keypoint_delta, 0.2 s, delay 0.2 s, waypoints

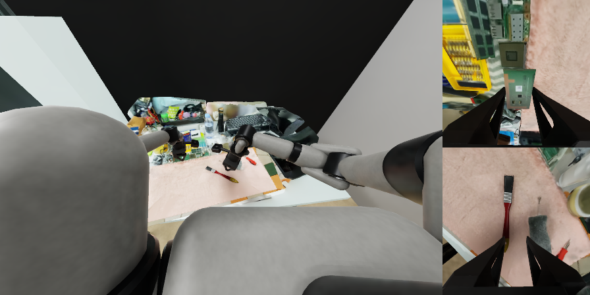R 40 524 375, -21 97 11, 41 -1 91, 39. L -231 565 475, -1 100 3, 23 3 -97, 47. Base. Camera 591, 0 72 70, 100 0 0

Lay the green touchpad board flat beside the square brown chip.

R473526492492497508495499497 L500501518497500504497501494 B500500500
